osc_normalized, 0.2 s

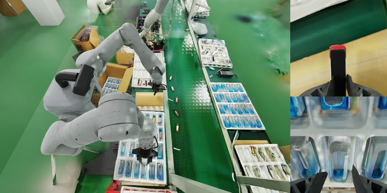R 295 -276 113, -6 -56 -82, 99 -11 0, 31. L 393 291 47, -1 0 -100, 94 -35 -1, 15. Camera 307 -283 917, -1 52 -86, 100 0 -1

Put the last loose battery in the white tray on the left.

[-0.004, 0.092, 0.183, 0.000, 0.000, 0.000, 0.27, 0.078, 0.213, 0.091, 0.003, 0.003, 0.158, 1.00]
